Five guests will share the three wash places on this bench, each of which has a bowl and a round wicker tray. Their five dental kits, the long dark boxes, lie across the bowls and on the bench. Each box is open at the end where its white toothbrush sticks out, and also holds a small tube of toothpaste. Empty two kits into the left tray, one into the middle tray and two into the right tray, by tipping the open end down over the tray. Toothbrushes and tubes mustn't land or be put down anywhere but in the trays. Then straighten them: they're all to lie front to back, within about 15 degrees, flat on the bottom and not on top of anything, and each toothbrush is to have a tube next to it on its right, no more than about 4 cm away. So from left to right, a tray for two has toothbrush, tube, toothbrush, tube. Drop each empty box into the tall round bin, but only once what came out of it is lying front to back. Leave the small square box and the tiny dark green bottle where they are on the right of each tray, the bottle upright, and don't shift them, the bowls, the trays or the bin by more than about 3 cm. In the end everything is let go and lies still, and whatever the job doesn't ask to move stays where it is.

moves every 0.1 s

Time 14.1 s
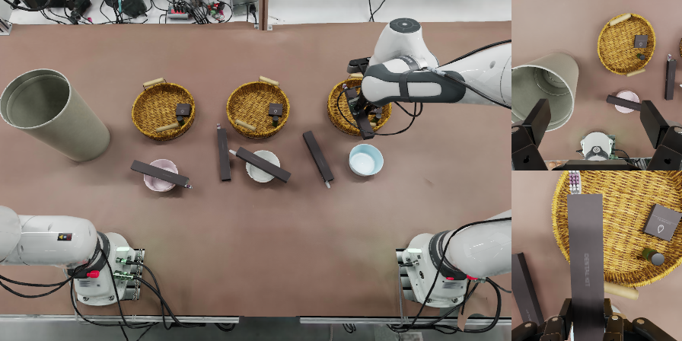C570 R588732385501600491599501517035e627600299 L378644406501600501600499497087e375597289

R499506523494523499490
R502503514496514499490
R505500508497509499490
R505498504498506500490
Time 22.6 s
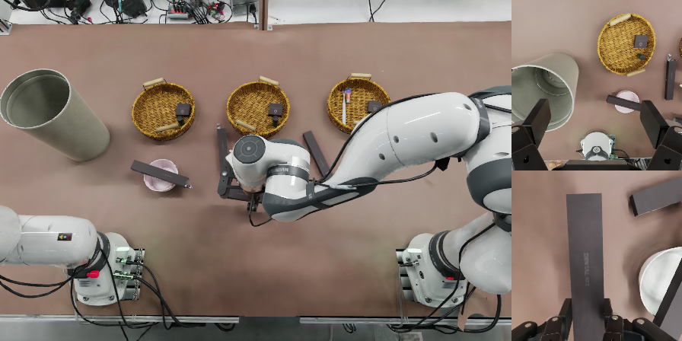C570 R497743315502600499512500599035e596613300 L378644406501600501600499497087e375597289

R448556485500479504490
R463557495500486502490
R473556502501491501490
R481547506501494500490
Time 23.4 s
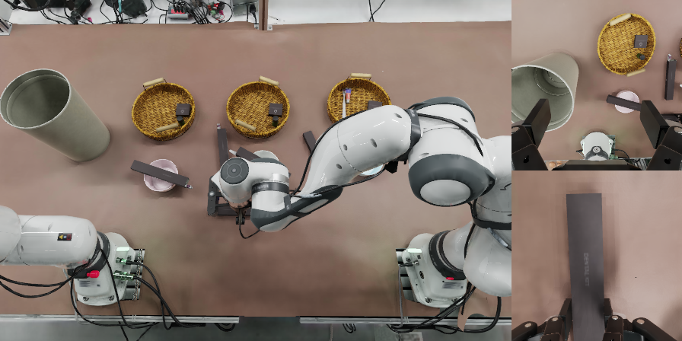C570 R487764310499600497501503600035e583628306 L378644406501600501600499497087e375597289

R493509506503496500490
R494508506503496500526
R495508506503496499526
R495508506503496499526
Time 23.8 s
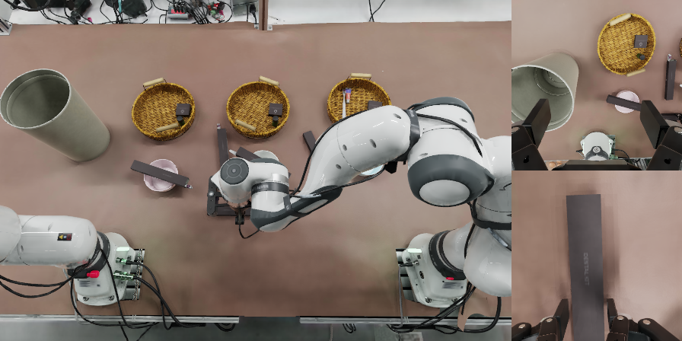C570 R486764310499600498500502600049e583628306 L378644406501600501600499497087e375597289

R495508506503496499517
R495508504502497499500
R497507502
R498505501
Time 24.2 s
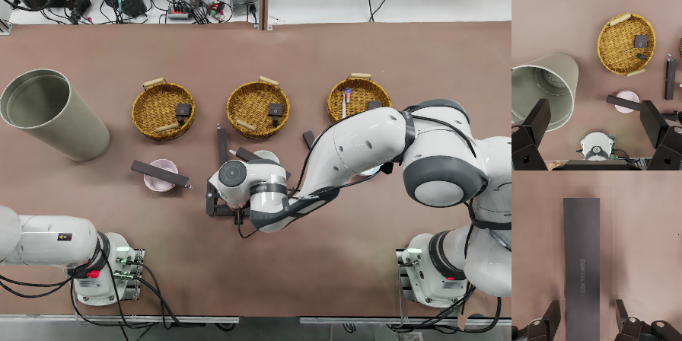C570 R485766311499600500497500600060e581630306 L378644406501600501600499497087e375597289

R500502501
hold
R502497501
R502497500
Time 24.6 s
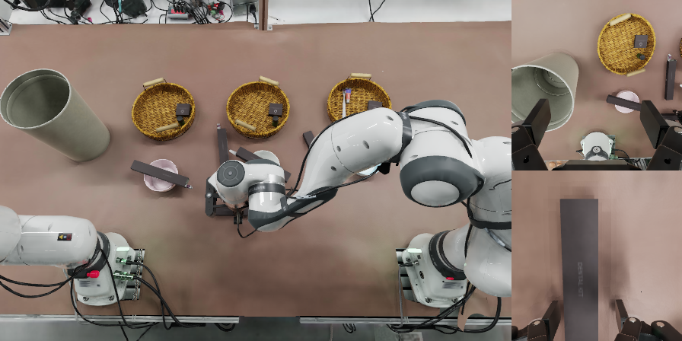C570 R484766312500600500497500600060e581631306 L378644406501600501600499497087e375597289

R502497499
R502498499
R502497499
R502497499
R502497499
R502498499
R502498499
R502498499
R502498500
R502498500
R502498499
R502499499
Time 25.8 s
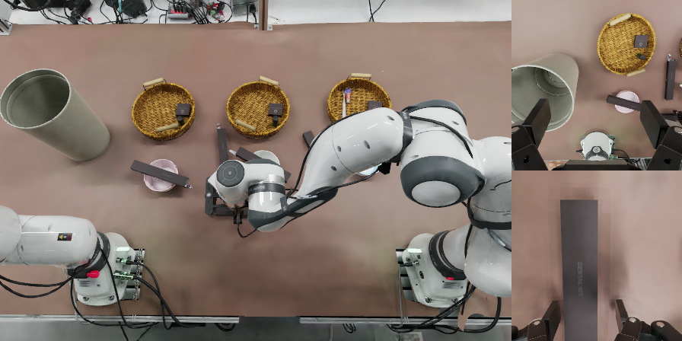C570 R484766312500600500497500600060e581631306 L378644406501600501600499497087e375597289

R502499499
R502500499
hold
hold
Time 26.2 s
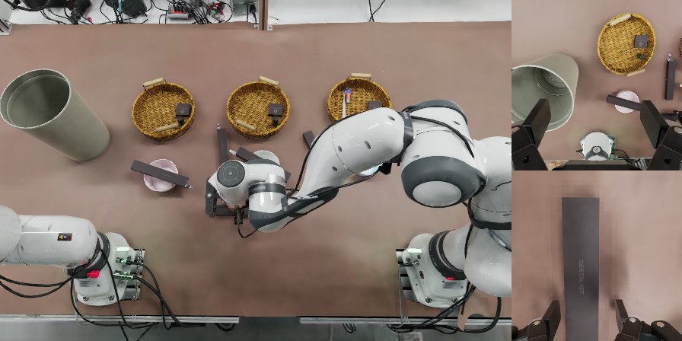C570 R485766312500600500497500600060e581630306 L378644406501600501600499497087e375597289

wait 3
R500492500
R500484500
R500463500
R501444499
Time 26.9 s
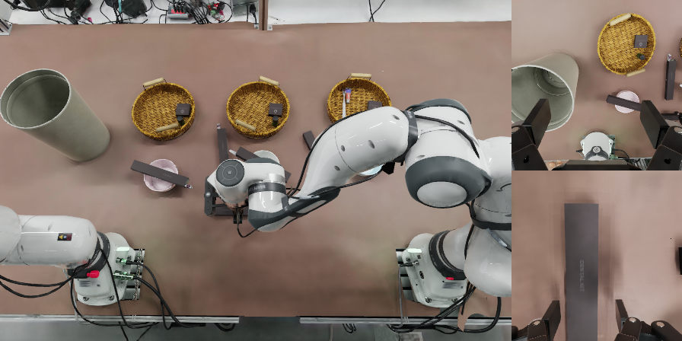C570 R484761312499600501497499600060e583627305 L378644406501600501600499497087e375597289

R507427503499503500500
R514419507499506500500
R531431519499514500500
R545446530499521500500
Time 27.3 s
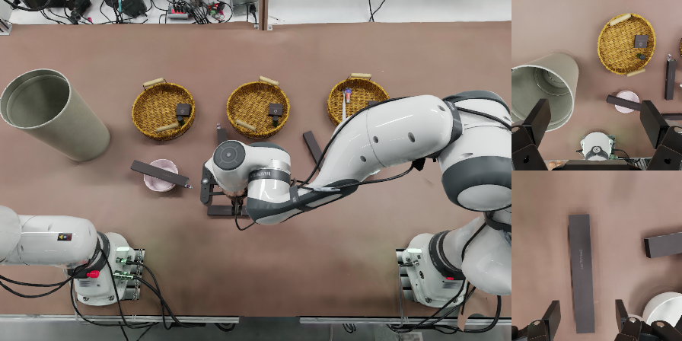C570 R487739315499600501504499600060e592617301 L378644406501600501600499497087e375597289

R563471543499531500500
R574488552499538500500
R579498557499543500500
R579501560499545501500
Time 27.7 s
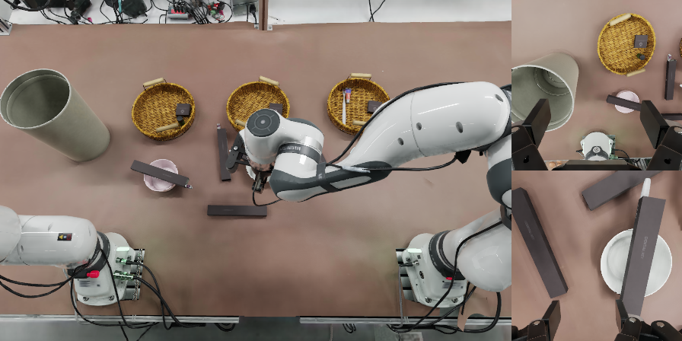C570 R509734331502600500538500593060e605607298 L378644406501600501600499497087e375597289

R577499560500546502500
R575497559501546503500
R572496558501546503500
R571496557501545503500
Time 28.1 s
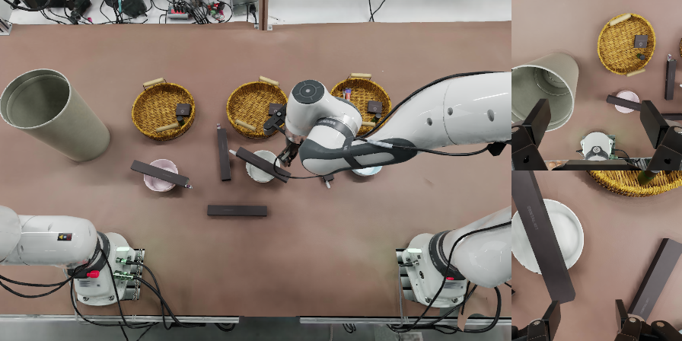C570 R534735349502600499574499567060e614602296 L378644406501600501600499497087e375597289

R562506552501540503500
R554516547502535503500
R537529535501525503500
R524540526501517503500
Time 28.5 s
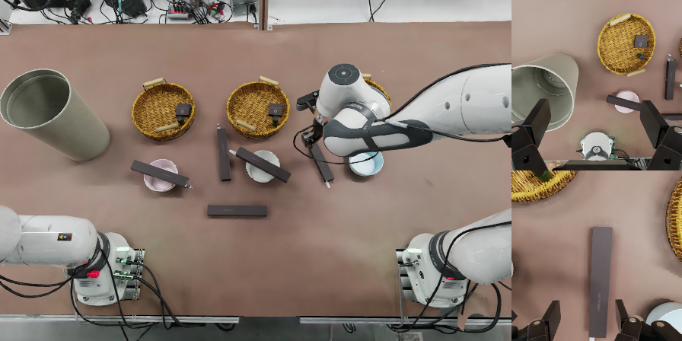C570 R552738362502600500591498542060e619601296 L378644406501600501600499497087e375597289

R509539517500510502500
R499536513500506502500
R493526511500504502500
R491516511501503501500
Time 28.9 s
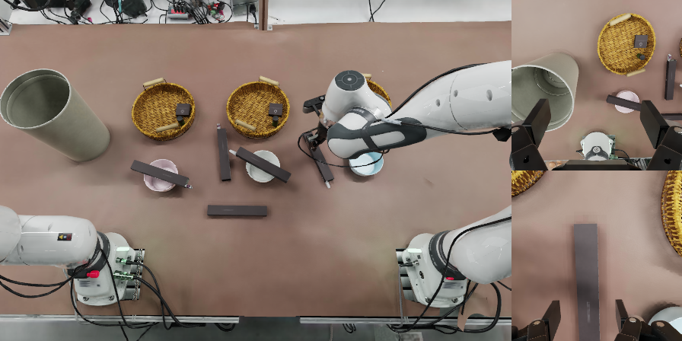C570 R557748363501600499593500536060e618603301 L378644406501600501600499497087e375597289

R491509512
R491504512
R491503513
R491503513
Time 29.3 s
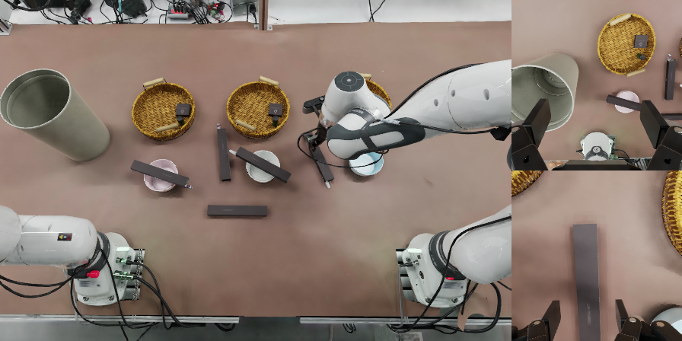C570 R557749364500600499594500535060e617604302 L378644406501600501600499497087e375597289

R491504511
R493505508
R495505504
R497504502
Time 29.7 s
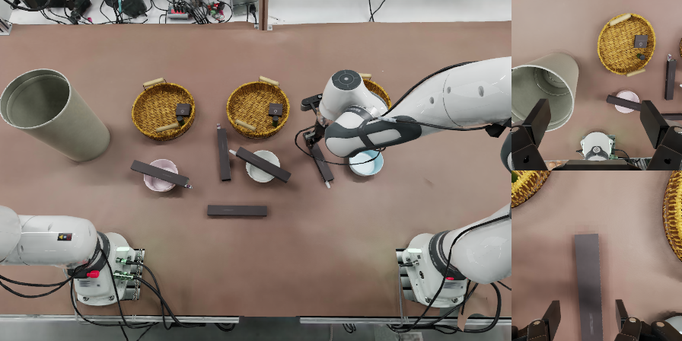C570 R555750366500600500594500534060e617605304 L378644406501600501600499497087e375597289

hold
hold
R500497498
R501497498
